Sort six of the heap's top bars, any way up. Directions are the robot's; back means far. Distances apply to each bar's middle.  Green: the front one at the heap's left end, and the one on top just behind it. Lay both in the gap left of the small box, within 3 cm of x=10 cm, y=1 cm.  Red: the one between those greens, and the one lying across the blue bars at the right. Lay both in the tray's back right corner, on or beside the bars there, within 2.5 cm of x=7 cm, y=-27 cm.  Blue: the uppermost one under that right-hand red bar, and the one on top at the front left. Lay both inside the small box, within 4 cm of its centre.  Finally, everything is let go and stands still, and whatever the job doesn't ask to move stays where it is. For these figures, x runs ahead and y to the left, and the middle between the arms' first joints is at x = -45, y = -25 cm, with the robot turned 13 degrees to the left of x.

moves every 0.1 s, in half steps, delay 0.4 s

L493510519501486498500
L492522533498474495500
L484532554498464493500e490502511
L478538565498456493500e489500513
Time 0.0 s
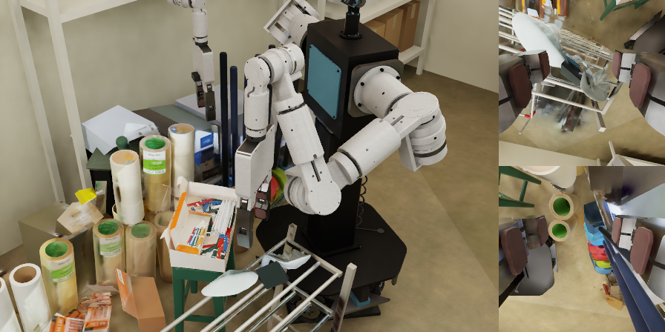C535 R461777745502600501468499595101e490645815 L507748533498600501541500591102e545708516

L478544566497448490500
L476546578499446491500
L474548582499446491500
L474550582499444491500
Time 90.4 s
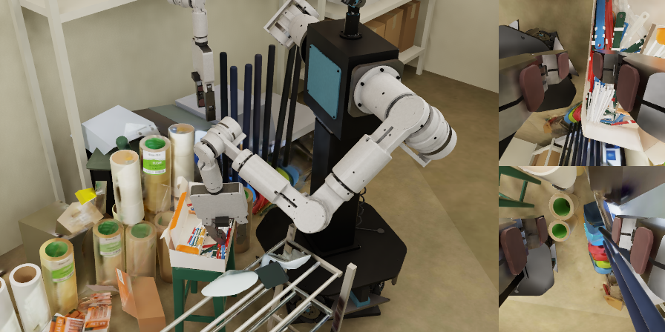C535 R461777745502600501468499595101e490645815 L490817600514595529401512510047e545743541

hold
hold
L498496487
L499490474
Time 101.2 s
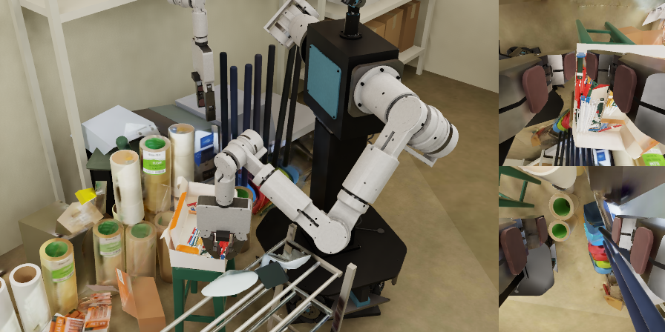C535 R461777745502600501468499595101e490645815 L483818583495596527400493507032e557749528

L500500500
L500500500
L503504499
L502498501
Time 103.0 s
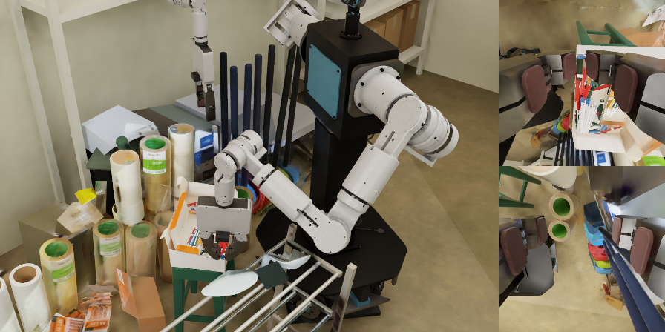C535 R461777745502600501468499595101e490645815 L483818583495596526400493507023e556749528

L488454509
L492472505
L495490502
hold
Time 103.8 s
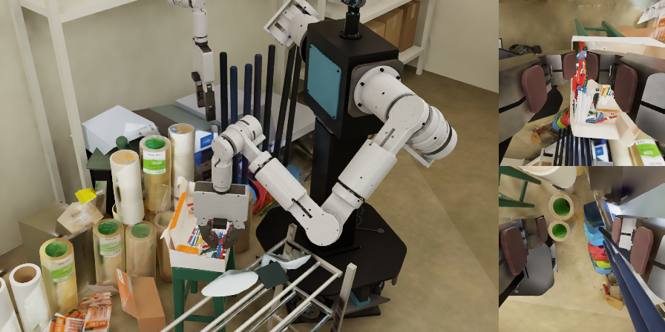C535 R461777745502600501468499595101e490645815 L481808585495596526401493507023e551744529

L451480546524508511500
L448484560526508512500
L459502572526506510500
L468516582524506509500
L476524578523508508500
L478522573521508508500
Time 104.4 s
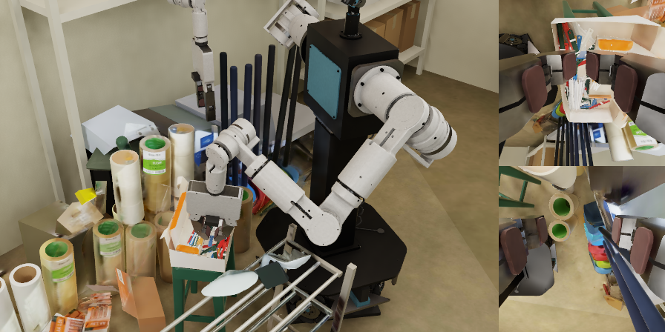C535 R461777745502600501468499595101e490645815 L474804592491592539402486511023e552744530

L484518556516504504500
L489514541512502502500
L495506519
L501502504
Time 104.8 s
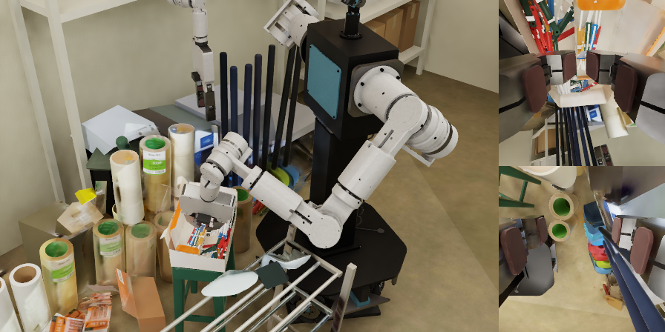C535 R461777745502600501468499595101e490645815 L466807608488582555404477514023e553750534

hold
hold
L496508505
L491516512497500501500
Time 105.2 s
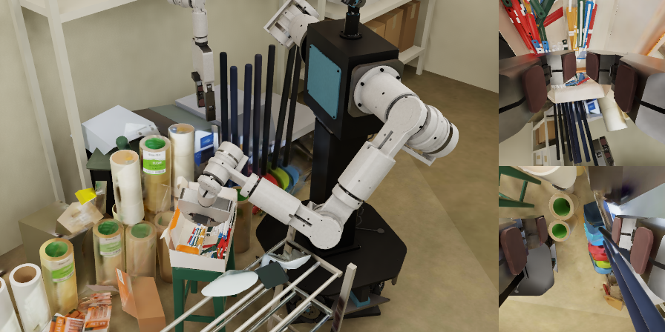C535 R461777745502600501468499595101e490645815 L464809615487578561404474513023e554753537

L492522499
L495524485
L494522481
L494520481
L494522483
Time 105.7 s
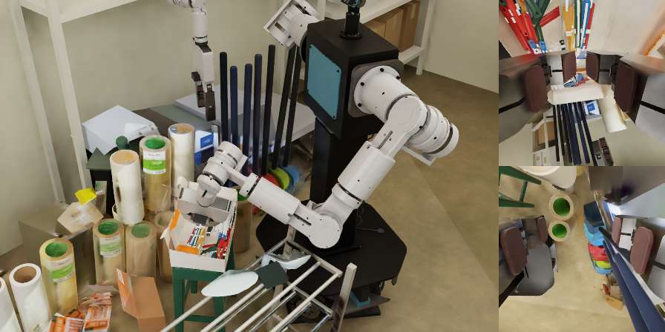C535 R461777745502600501468499595101e490645815 L463811617487578561405473514023e554753538

L493524485
L493524485
L494524487
L496514492
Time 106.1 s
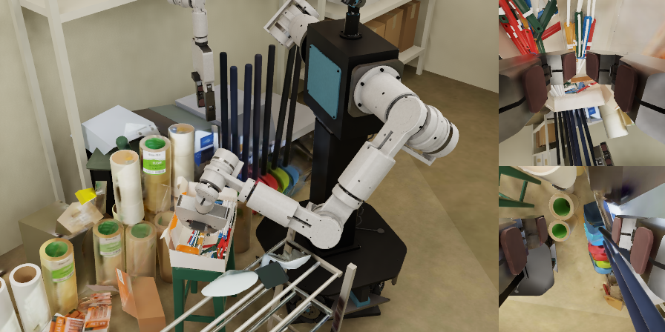C535 R461777745502600501468499595101e490645815 L462816613487579560405474514023e554753538

L499504497
hold
hold
hold
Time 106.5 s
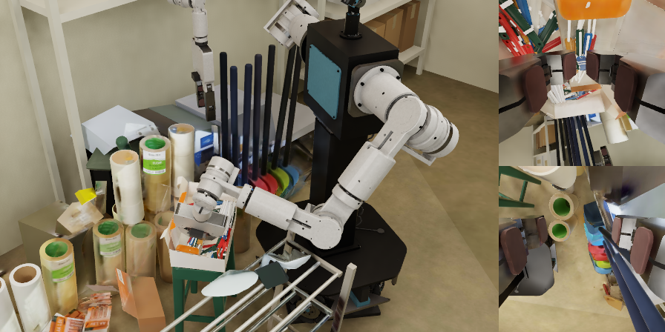C535 R461777745502600501468499595101e490645815 L460821610487579560405474514023e554753537

L500500500500500500515
L500500500500500500515
L500496500
L502492501500500500509
L504468499
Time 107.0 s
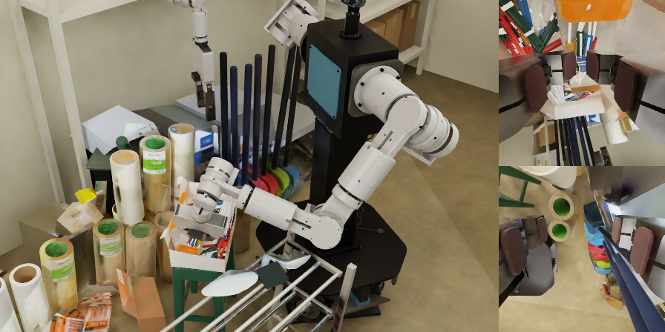C535 R461777745502600501468499595101e490645815 L460821610487579560404474514029e554753537

L507448498
L501464498500500500510
L498490499
hold
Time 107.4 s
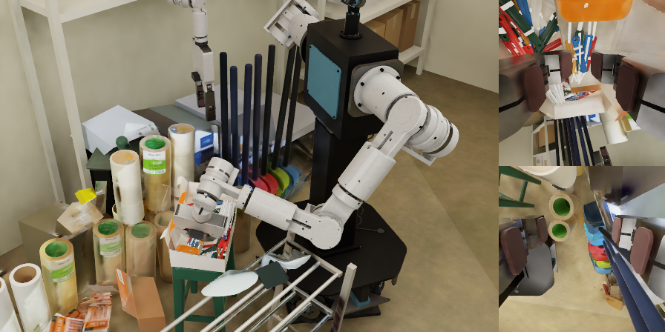C535 R461777745502600501468499595101e490645815 L461820610487579560404474513033e554753537

L500500500500500500510
hold
hold
L501500498500500500509
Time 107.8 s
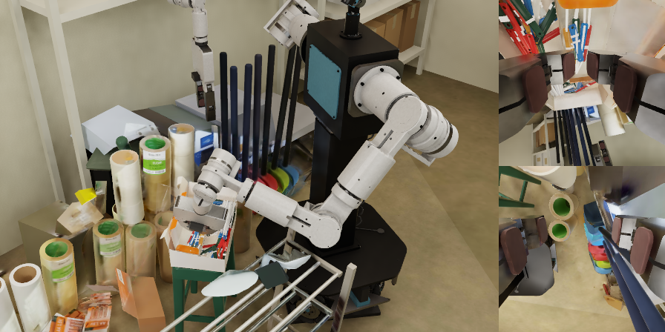C535 R461777745502600501468499595101e490645815 L461813610487578561405474514034e553751536

hold
hold
L499500502500500500510
hold
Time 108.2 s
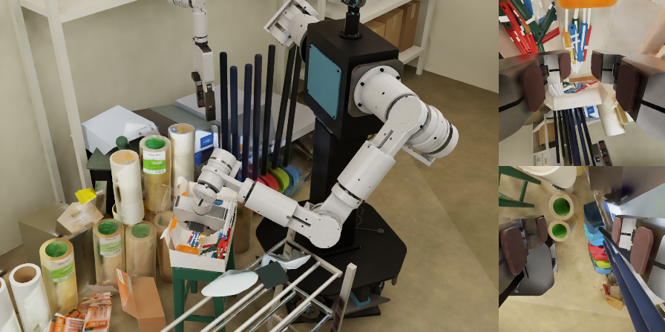C535 R461777745502600501468499595101e490645815 L461813610487578561405474514040e553751536

hold
L500500500500500500510
hold
hold
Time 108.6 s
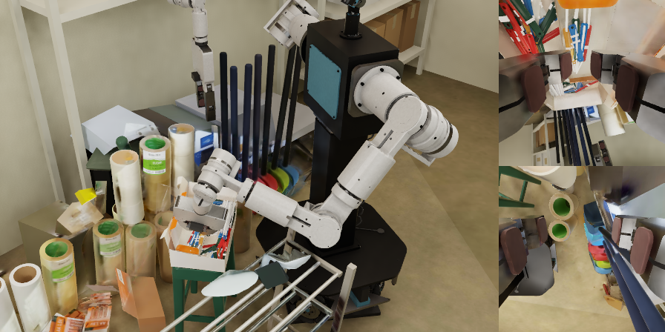C535 R461777745502600501468499595101e490645815 L461813610487578561405474514032e553751536

L500500500500500500511
hold
hold
L501500498500500500510
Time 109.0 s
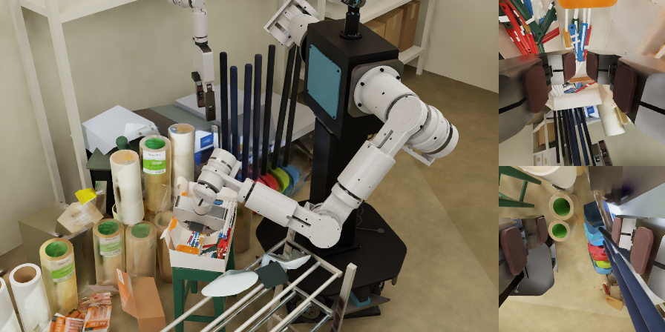C535 R461777745502600501468499595101e490645815 L461813610487578561405474514033e553751536

hold
hold
L500500500500500500510
hold
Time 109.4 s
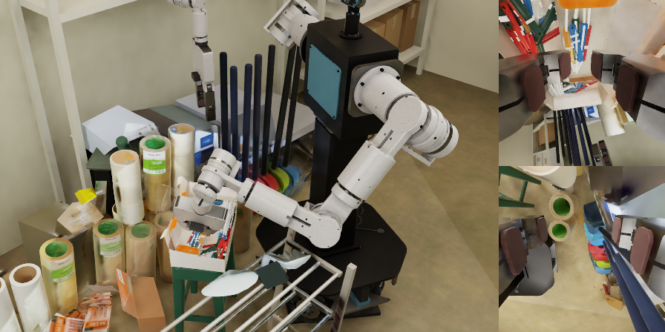C535 R461777745502600501468499595101e490645815 L461813610487578561405474514040e553751536

hold
L499500502500500500510
hold
hold
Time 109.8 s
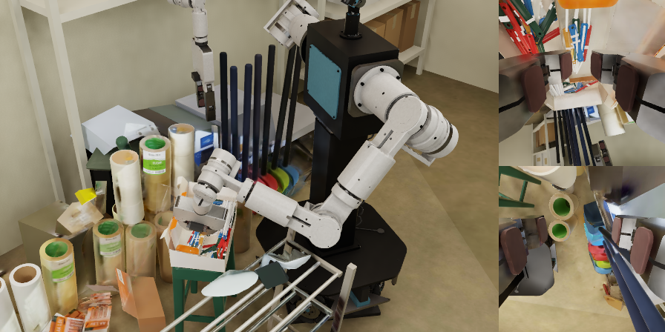C535 R461777745502600501468499595101e490645815 L461813610487578561405474514033e553751536

L500500500500500500510
hold
hold
L500500500500500500510
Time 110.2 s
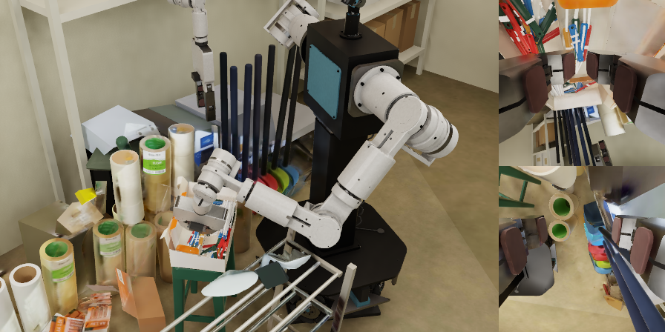C535 R461777745502600501468499595101e490645815 L461813610487578561405474514034e553751536

hold
hold
L500500500500500500510
hold
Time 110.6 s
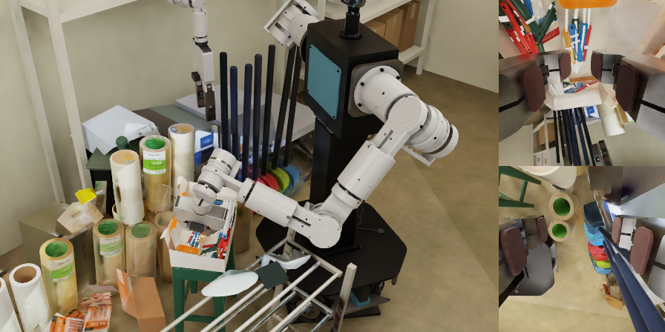C535 R461777745502600501468499595101e490645815 L461813610487578561405474514040e553751536

hold
L500500500500500500511
hold
hold
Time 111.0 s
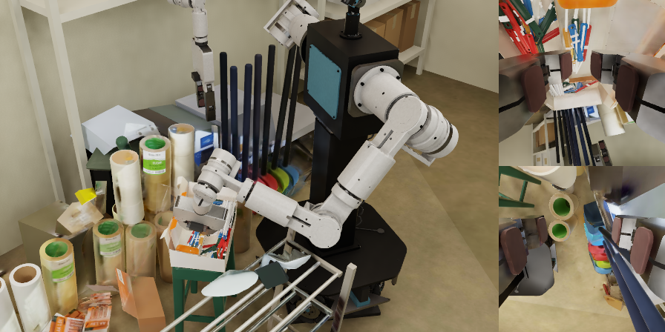C535 R461777745502600501468499595101e490645815 L461813610487578561405474514032e553751536

L500500500500500500509
hold
hold
L500500500500500500511
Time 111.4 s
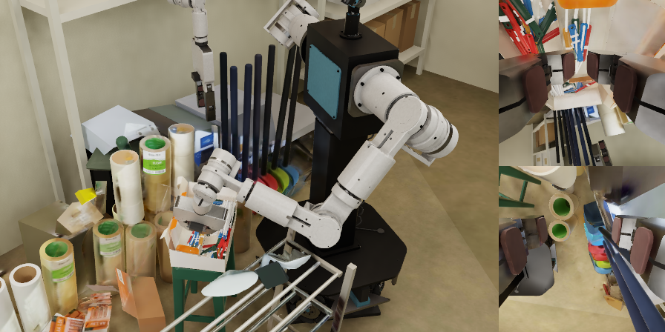C535 R461777745502600501468499595101e490645815 L461813610487578561405474514035e553751536

hold
hold
L500500500500500500509
hold
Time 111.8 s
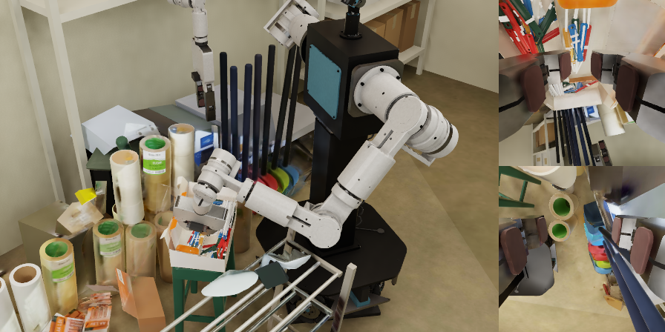C535 R461777745502600501468499595101e490645815 L461813610487578561405474514039e553751536

hold
L500500500500500500510
hold
hold
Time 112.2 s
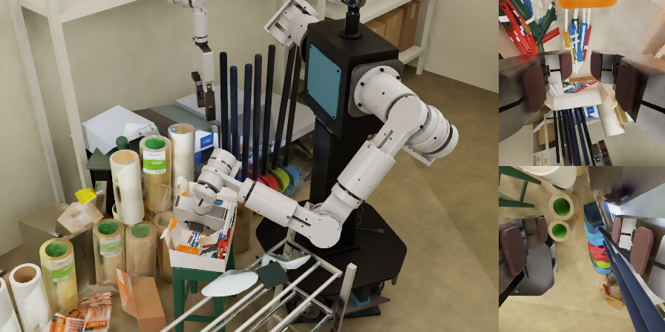C535 R461777745502600501468499595101e490645815 L461813610487578561405474514032e553751536

L501500498500500500511
hold
hold
L500500500500500500509
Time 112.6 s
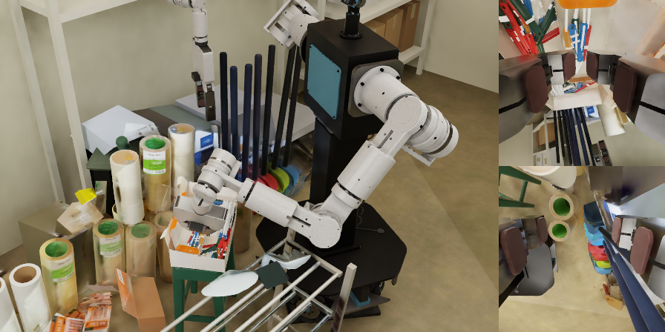C535 R461777745502600501468499595101e490645815 L461813610487578561405474514033e553751536

hold
hold
L500500500500500500510
hold
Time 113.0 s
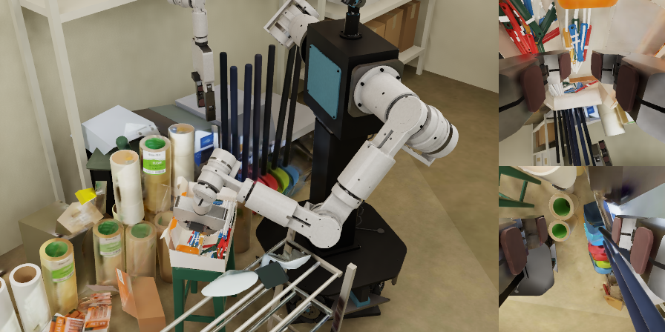C535 R461777745502600501468499595101e490645815 L461813610487578561405474514040e553751536

hold
L500500500500500500510
hold
hold
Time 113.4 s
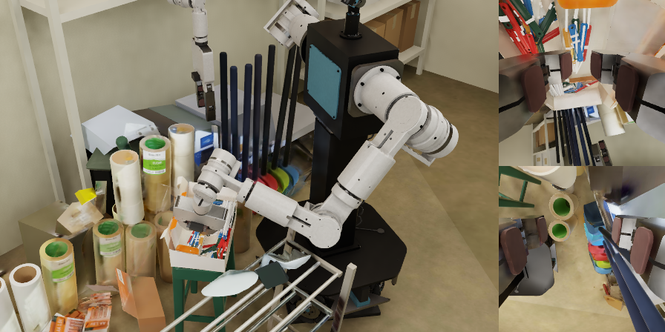C535 R461777745502600501468499595101e490645815 L461813610487578561405474514033e553751536

L500500500500500500510
hold
hold
L526496505487496489540
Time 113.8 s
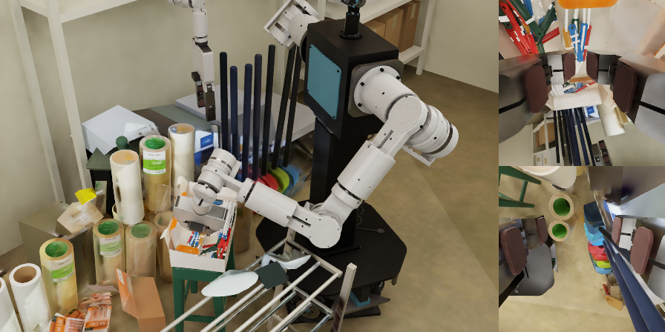C535 R461777745502600501468499595101e490645815 L461813610487578561405474513033e553751536

L554490509474492478531
L572480518466494471512
L584480516460492464500
L570494517464492470500
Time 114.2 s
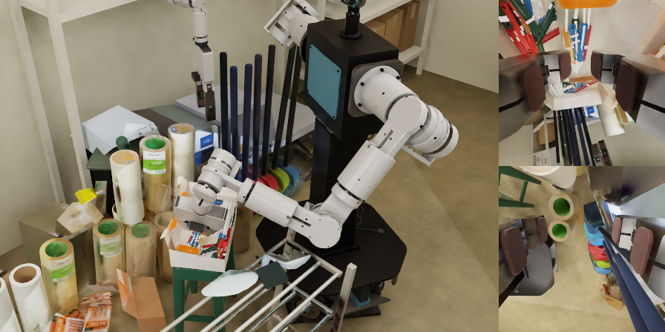C535 R461777745502600501468499595101e490645815 L462814610488580559404477513049e552750537

L560512516470494476505
L533544508486496486500
L507568505
L504564499498500499508
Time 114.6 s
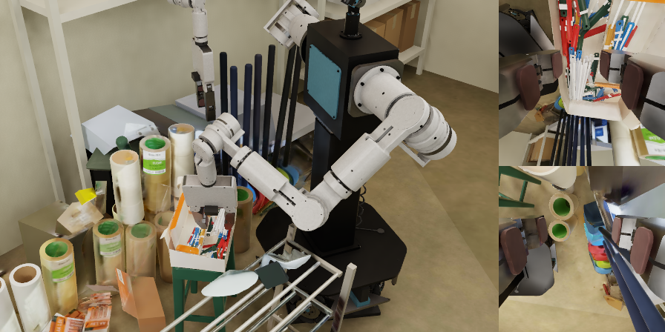C535 R461777745502600501468499595101e490645815 L478811613505593537400502508069e543743544

L504548499
L502524501e503500492
L502506501501500498506e499494491
hold
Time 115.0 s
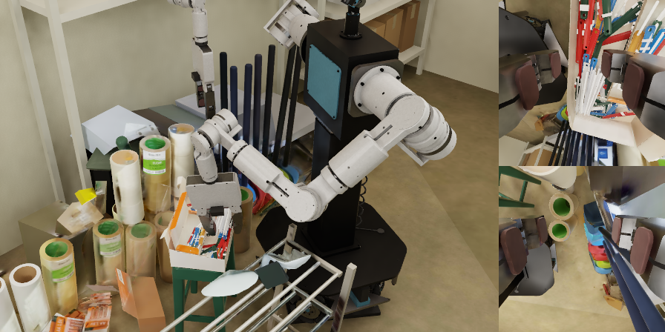C535 R461777745502600501468499595101e490645815 L484821614513595529401512505071e540742550

hold
hold
L500500500500500500505
hold
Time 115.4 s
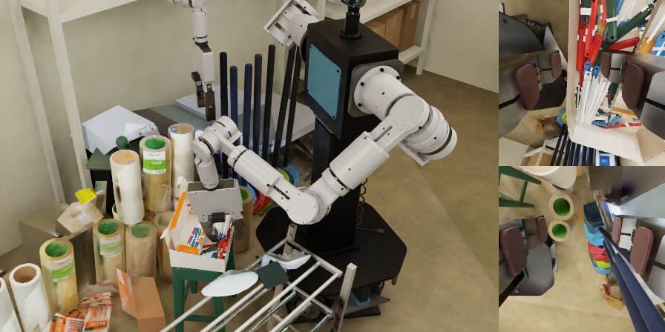C535 R461777745502600501468499595101e490645815 L485826614513595528401512505067e541744550

hold
L500500500500500500506
hold
hold
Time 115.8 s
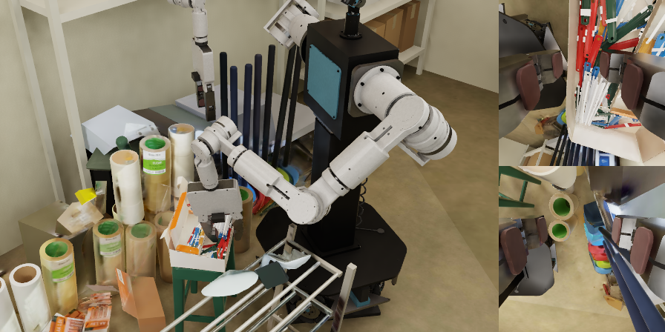C535 R461777745502600501468499595101e490645815 L485826614513595528401512505066e541744550

L500500500500500500507
hold
hold
L500500500500500500505
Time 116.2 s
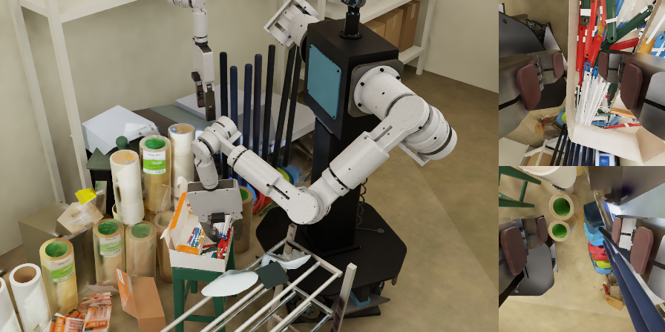C535 R461777745502600501468499595101e490645815 L485826614513595528401512505067e541744550

hold
hold
hold
L500500500500500500506
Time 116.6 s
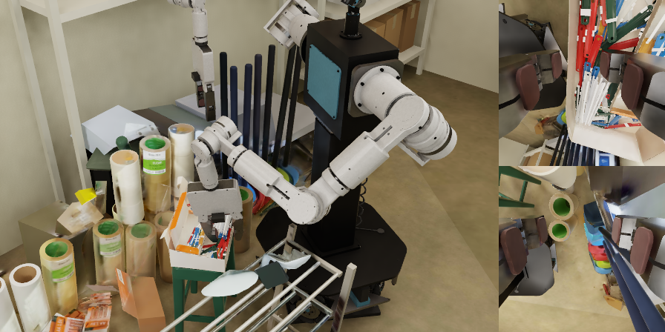C535 R461777745502600501468499595101e490645815 L485826614513595528401512505070e541744550

hold
hold
L500500500500500500508
hold
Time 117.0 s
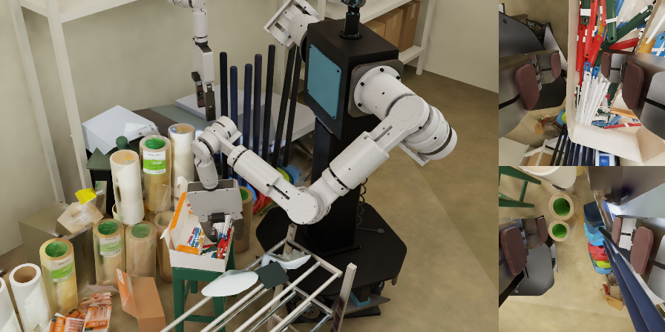C535 R461777745502600501468499595101e490645815 L485826614513595528401512505069e541744550

hold
L500500500500500500506
hold
hold
